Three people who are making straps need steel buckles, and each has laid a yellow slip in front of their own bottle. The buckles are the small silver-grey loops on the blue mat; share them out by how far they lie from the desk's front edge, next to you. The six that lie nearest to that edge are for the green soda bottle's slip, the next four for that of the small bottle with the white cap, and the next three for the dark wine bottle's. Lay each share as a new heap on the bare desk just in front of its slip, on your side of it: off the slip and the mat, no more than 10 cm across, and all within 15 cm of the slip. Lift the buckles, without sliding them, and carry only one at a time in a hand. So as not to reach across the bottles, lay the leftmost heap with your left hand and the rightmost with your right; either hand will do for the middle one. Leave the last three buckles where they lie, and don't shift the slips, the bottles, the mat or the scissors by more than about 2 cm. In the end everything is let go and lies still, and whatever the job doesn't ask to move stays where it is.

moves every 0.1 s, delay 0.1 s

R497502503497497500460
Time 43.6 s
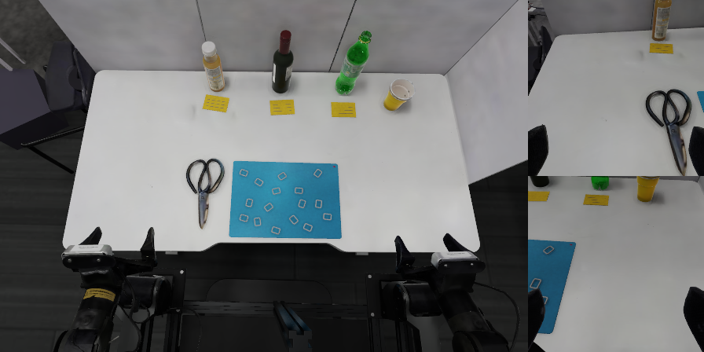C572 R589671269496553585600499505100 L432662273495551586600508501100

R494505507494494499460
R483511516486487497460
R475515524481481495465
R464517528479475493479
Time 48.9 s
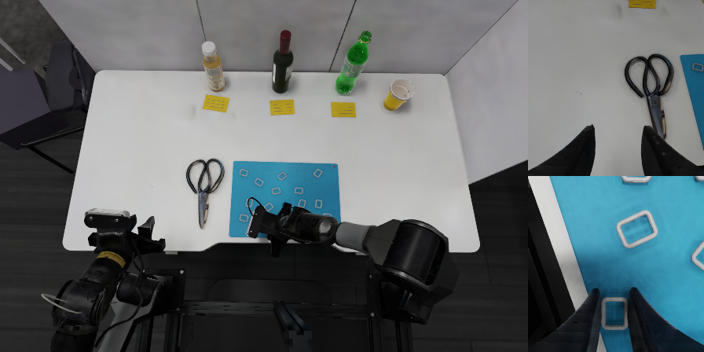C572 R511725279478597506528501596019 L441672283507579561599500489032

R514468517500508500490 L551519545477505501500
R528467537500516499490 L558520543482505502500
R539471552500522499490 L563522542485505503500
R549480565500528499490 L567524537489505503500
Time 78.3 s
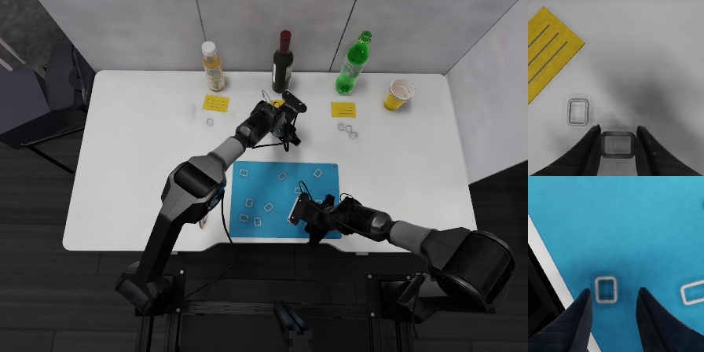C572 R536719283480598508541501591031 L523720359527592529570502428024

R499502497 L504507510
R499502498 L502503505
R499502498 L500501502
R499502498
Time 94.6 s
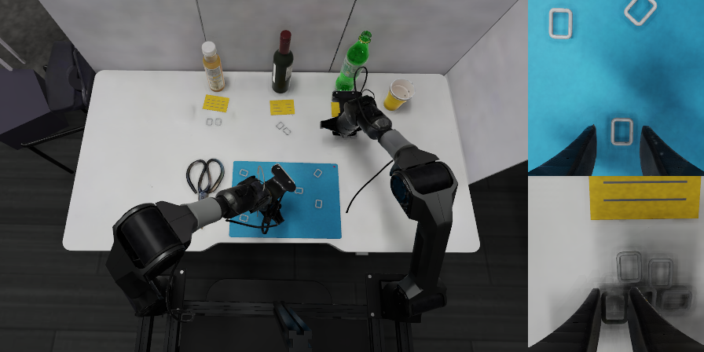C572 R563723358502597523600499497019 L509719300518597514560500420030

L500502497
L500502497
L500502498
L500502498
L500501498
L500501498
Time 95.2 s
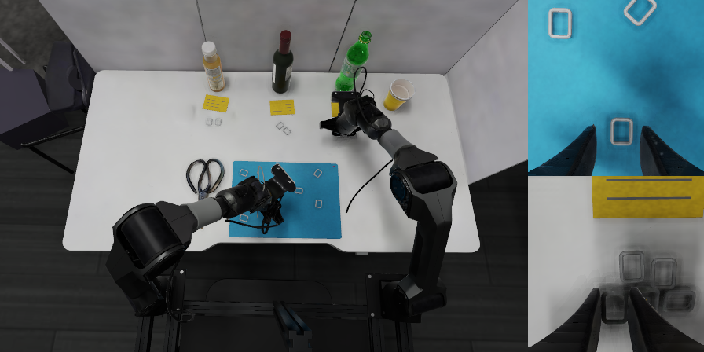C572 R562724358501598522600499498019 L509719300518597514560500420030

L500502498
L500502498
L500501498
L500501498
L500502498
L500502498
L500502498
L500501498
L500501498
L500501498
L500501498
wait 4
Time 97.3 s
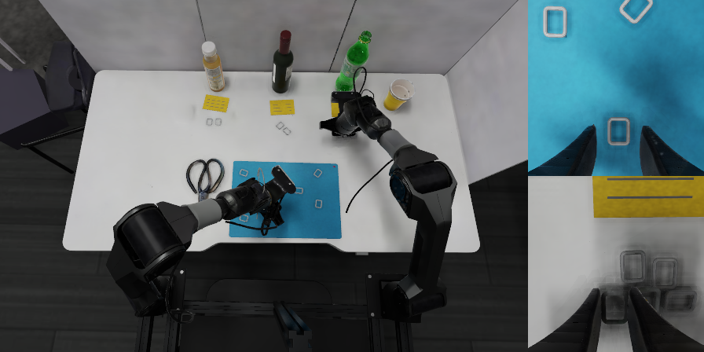C572 R562724357501598521600499498019 L509721299519597515559501419030

R500508500 L500524500
R500505501501500500514 L500519500
R500503500501500500507 L500514500
R500500500 L499507500500500500492
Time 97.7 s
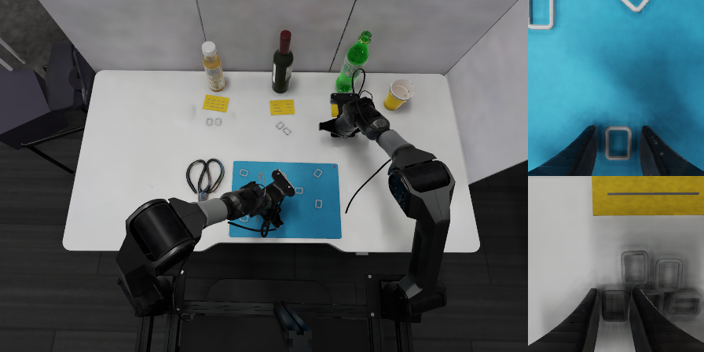C572 R562726357501598521600499498024 L509726299519597515559501419030

R500497500 L500505500500500500492
R500492500 L500505500500500500483
R500486500 L501504498500500499486
R500481499 L502504497499500499492
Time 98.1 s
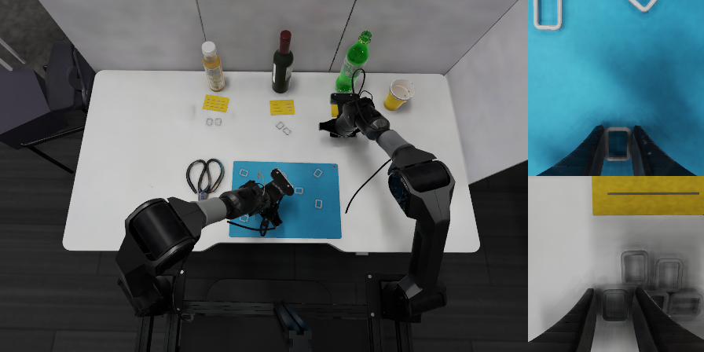C572 R562726357501598521600499498026 L508726300518597516559502419019

R499477499 L502503497499500499492
R496476498501498500506 L502502497499499500492
R494477496501497500506 L502501497
R489480491501495500500 L502494497
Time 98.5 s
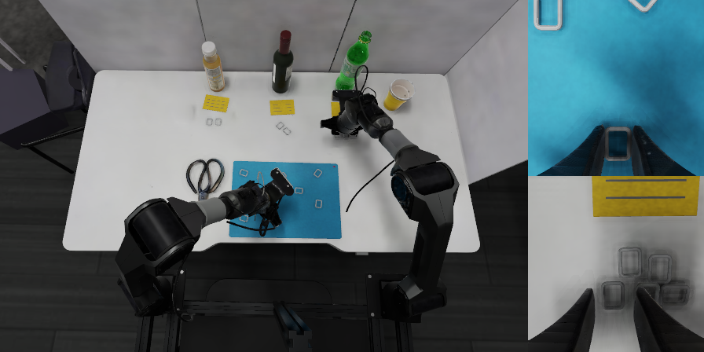C572 R562721357502598521600499498029 L508726300519597516559502419019

R485481488501493501500 L502487496
R480485482501491501500 L497477503499497500490
R476489477500489500500 L492468512499494499490
R470492472500486500500 L479468530499487499490
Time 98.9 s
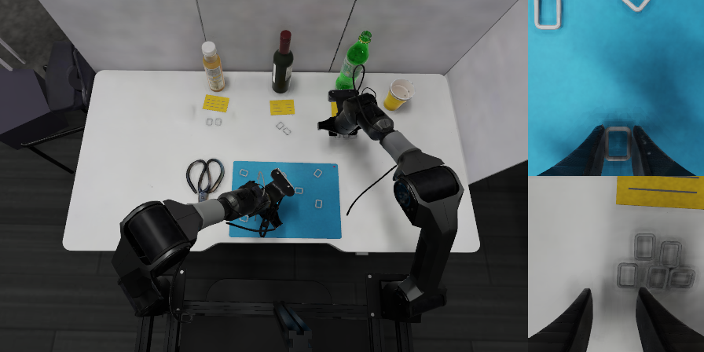C572 R558716353500598521600499506031 L508722299518597515559502419019

R465493469501483501500 L466471545500481499490
R458494463502479501500 L456480556500477500490
R452495459503476501500 L452486560499475500490
R444495451503473501500 L451491562499474500490
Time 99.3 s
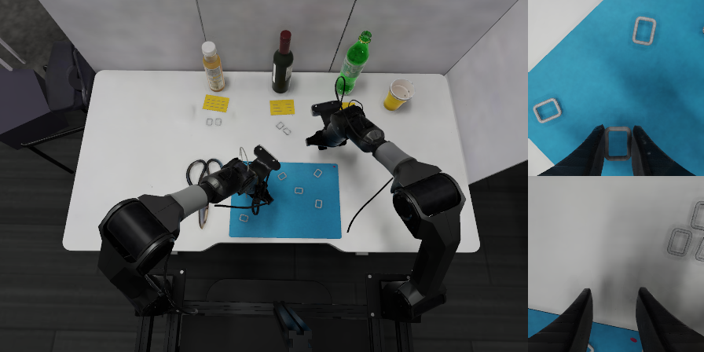C572 R546715340496598519596499529031 L496714317515597520576502435019

R438495446502470502500 L450497562499473500490
R435496442502469502500 L450501560498473500490
R435496441502468502500 L449502560498473500490
R436497441502468502500 L449507560498473499490
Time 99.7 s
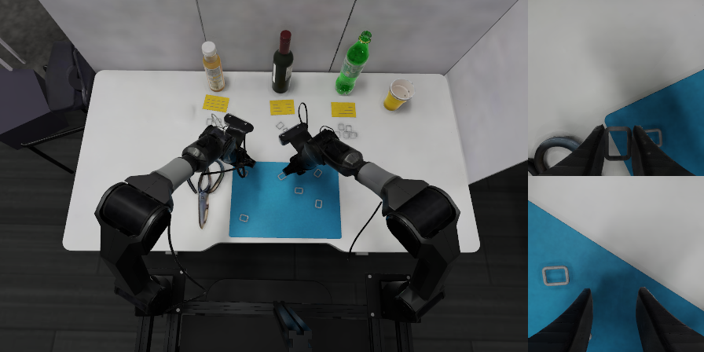C572 R528715324490598517583499556031 L482713336509597523590502457019

R437497441501468502500 L449513560499473499490
R437501440501469502500 L454518554499476500490
R437506440501469502500 L459522547498479500490
R442511446501472502500 L470518533498485500490
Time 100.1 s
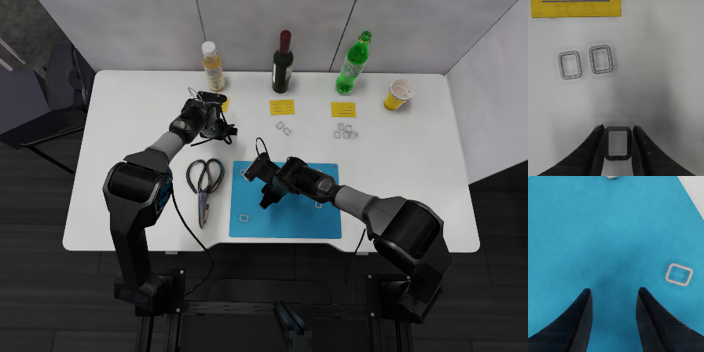C572 R508715305484598512557500582031 L467718356503597525599501485019

R449513453501475502500 L479514522499489500490
R463511468501482502500 L488507511499494500490
R474508479501488502500 L494502505499496500490
R485504490501494502500 L496499502
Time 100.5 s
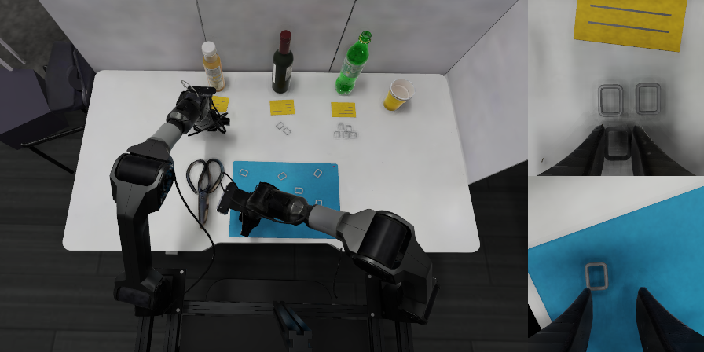C572 R493719290481598506534500594031 L461724363500597524600501495019

R491501496501497502500 L496498501
R494499498 L496498501
R495499499 L496498501
R495499499 L497498501
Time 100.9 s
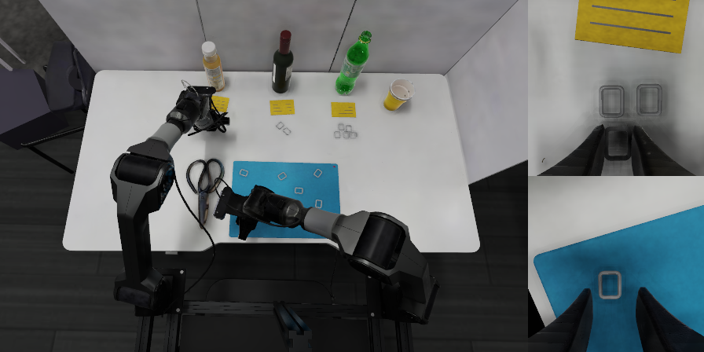C572 R492720289481598506530500595031 L461724363500597524600501496019

R495499499 L497499502
R495499499 L497499501
R495499499 L497500501
R495499499 L498500501
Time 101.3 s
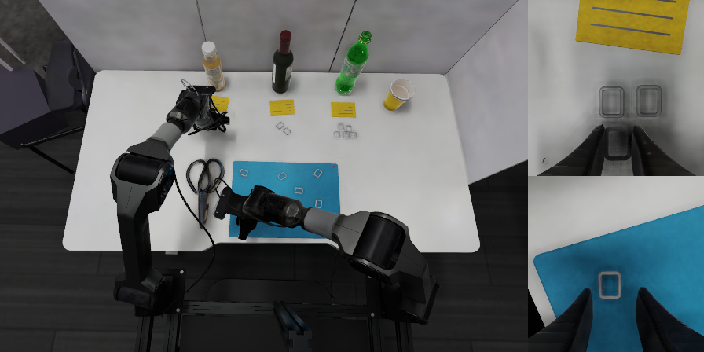C572 R491720289480598506530500595031 L461723363500597524600501496019

R496499499 L498500501
R497500499 L498500500
L498499500
L498499501
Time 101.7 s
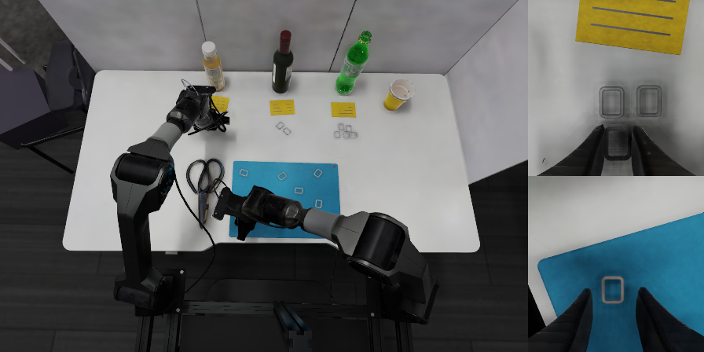C572 R490720289479598506530500595031 L461723363500597524600501496019

L497500500
L497500500
L498500501
L498499501
L498499500
L498500500
L498500501
L497500501
L498499501
L498499501
L498499500
L498500500
R499507500 L497504501
R498515500 L497508501
R498520500 L497509500
R499522499 L498508501
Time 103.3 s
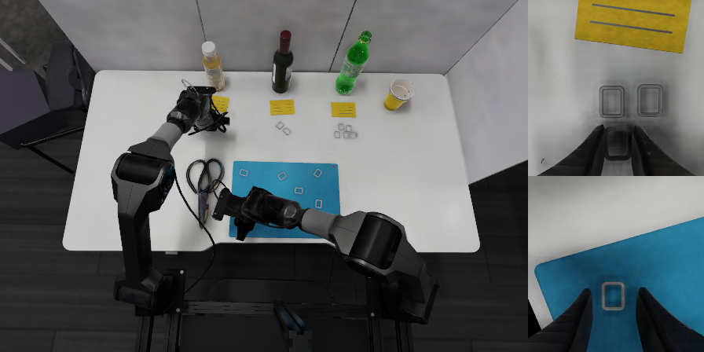C572 R489723289479597506530500596031 L461725363500597523600501496019

R500518499 L498505501501499500514
R502514498 L498503501500499500506
R503508498499500499492 L497500500
R503506498499500499492 L497497500
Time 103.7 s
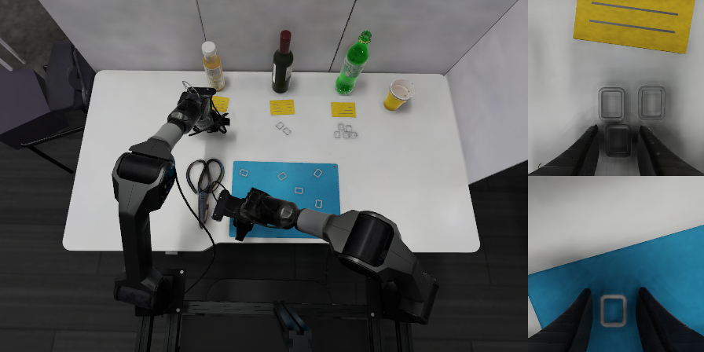C572 R489726289478597507530500596029 L461725363500597523600501496026

R504506499499500499483 L498493500
R504506501500500498487 L498489500
R504505502500500498493 L499485500
R504504502500500499493 L500481501
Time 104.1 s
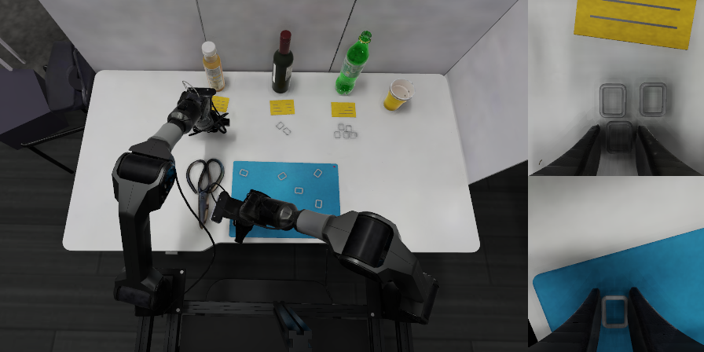C572 R488726288478597506529501596019 L461725362500598522600501497024

R505503503500500499493 L501480501502500500507
R505502503 L502481500502500500507
R504495502 L504482499
R504488502 L507484495
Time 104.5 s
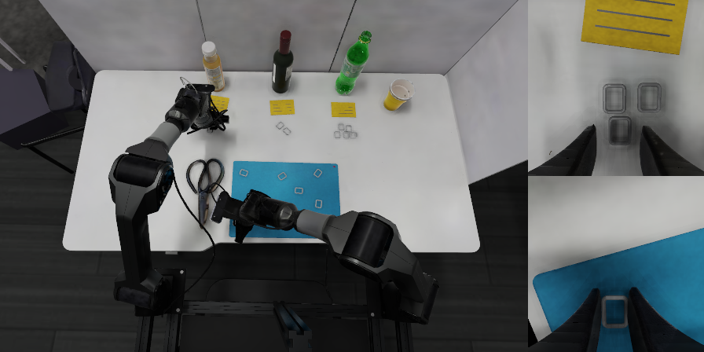C572 R488726288478597506529501596019 L461720363500597523600501497030

R511479508500503498490 L511486492
R518470513500506498490 L513487490
R536467528500515499490 L516490487
R553470542501523499490 L518491485499501500500
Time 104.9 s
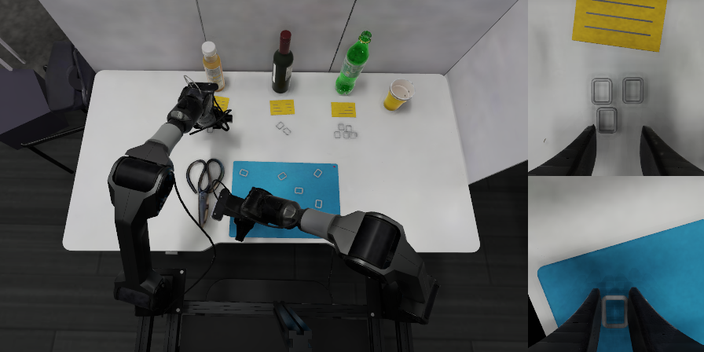C572 R490720289478597506532501595019 L464716361500597524600501497031

R567481551500529498490 L523493482
R574490554500531498490 L526494480
R575495554500532498490 L532495476500501500500
R574497554500532499490 L535496474
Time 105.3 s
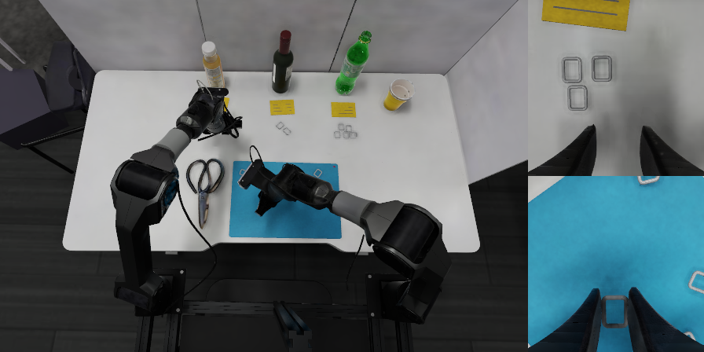C572 R513714307483598513563501577019 L473715354500597523600502495031

R573497555501532499490 L542496471502502500500
R572497555501532500490 L547496469503502499500
R573497554501532500490 L554496465503502499500
R573498554501532500490 L558496462503502499500
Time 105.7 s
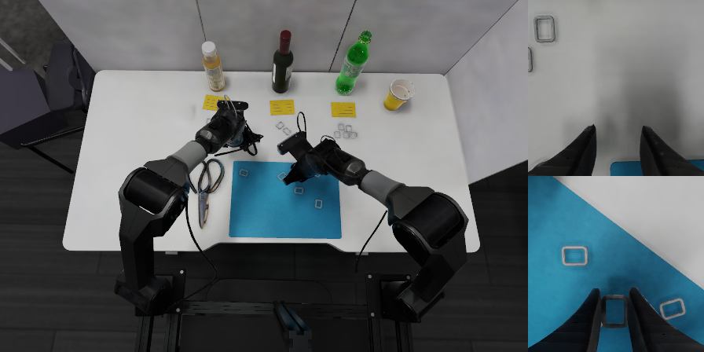C572 R535714325489598518587501549019 L488715343500597524600502492031

R572503555501532499490 L565496457502502499500
R572511554500532499490 L569496454502502499500
R566520545498528498490 L571497451502502500500
R559525537498525498490 L571499451
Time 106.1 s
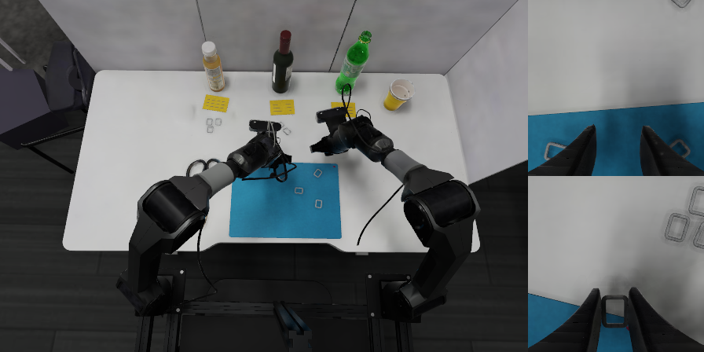C572 R554716342495597523598501520019 L508714330502596527599501488031

R544521525498518498490 L570505450501501501500
R530517516498512499490 L569509450501501501500
R517508508499506499490 L561512456501501501500
R510503503499503499490 L553513462501501501500
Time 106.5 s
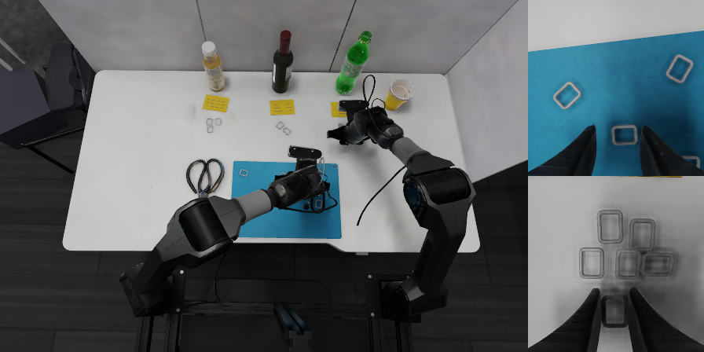C572 R567723350500598522600500500019 L532716312503596529599502485031

R506501500 L536511474
R505500499 L523508483
R505500498 L510504493
R505500498 L503501498
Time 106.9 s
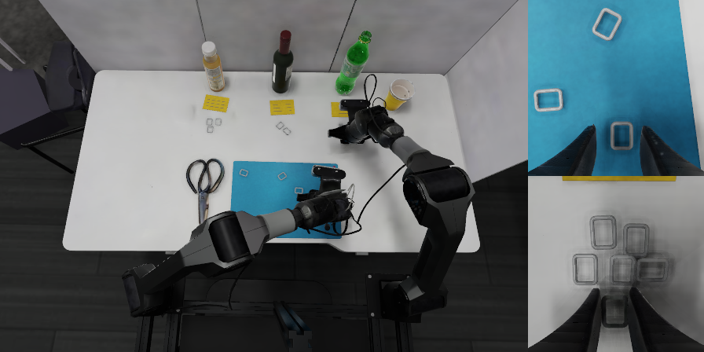C572 R568723351500597522600500499019 L545720303503596529599502483031

R506500498
R506500498
R505500498
R505500498
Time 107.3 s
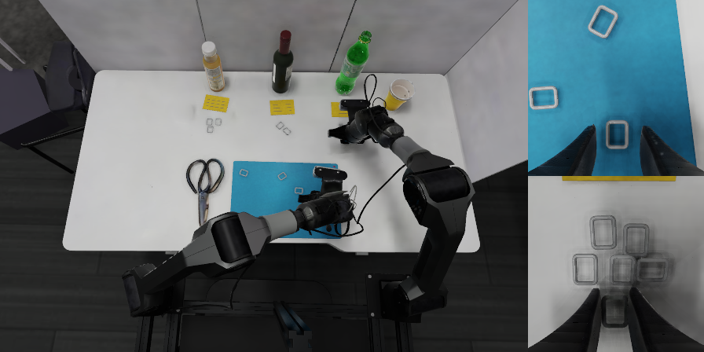C572 R568723351500597522600500499019 L546720302502596529599502484031

R505500498
R505500498
R505500498
R505500498
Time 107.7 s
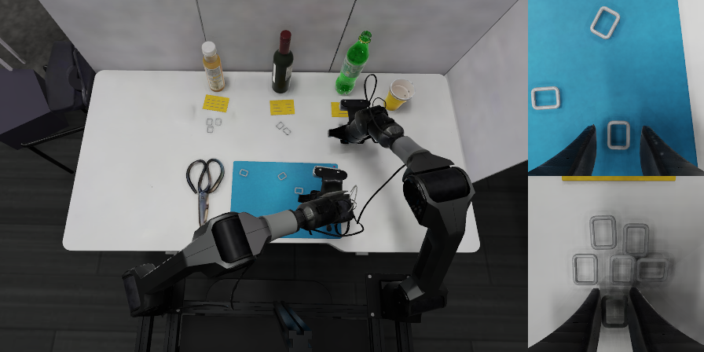C572 R568723351500597522600500499019 L545720303502596530599503485031

R504500498
R502500498
R502500499
R502500499
R502500499
R502500499
R502500499
R502500499
R502500499
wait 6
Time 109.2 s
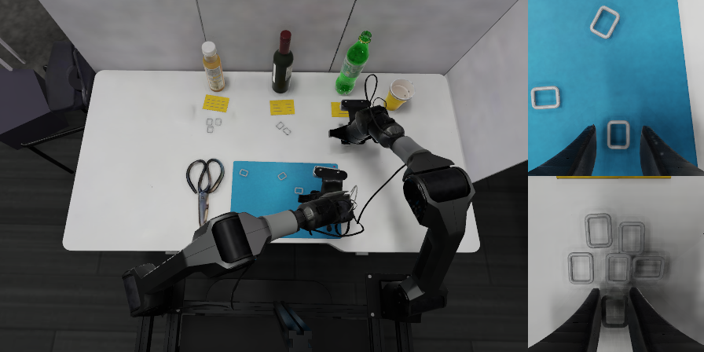C572 R569723351501598522600499498018 L545720303502596530599503485031

hold
R500504500 L499507500
R500508500 L499515500
R500509500 L499520499
R500510500 L499524499
R500508501501500500514 L499520499
R499505501501500500507 L500515499
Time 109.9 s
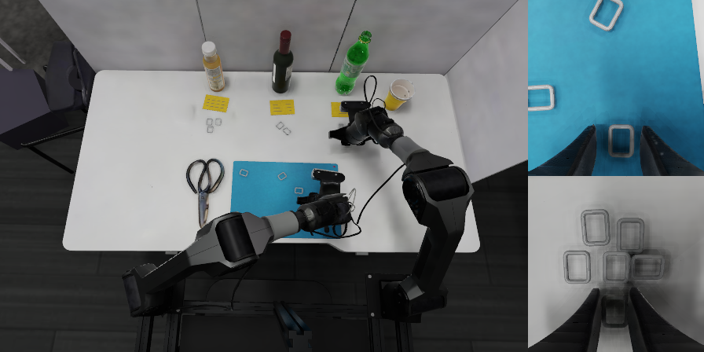C572 R569725350501598521600499498020 L545725302501596530599504485031

R499501501 L500507499500500499491
R498499501 L500504500500501499491
R498494501 L501503500500501499483
R498489501 L501503499500501499487
